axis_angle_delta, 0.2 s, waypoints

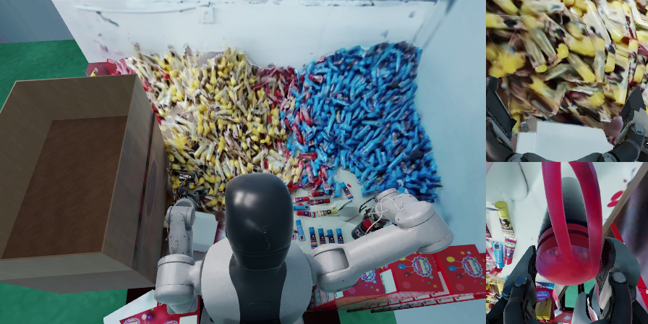R 217 -545 185, -1 0 -100, -97 -25 1, 65. L 454 235 217, 80 -13 -59, -15 -99 1, 121. Camera -146 34 1410, 52 -2 -85, -7 -100 -1

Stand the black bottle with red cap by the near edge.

right position: -0.9 -1.2 -1.3; rotation: 0.10 -0.57 0.81 0.9; gripper: 4.0
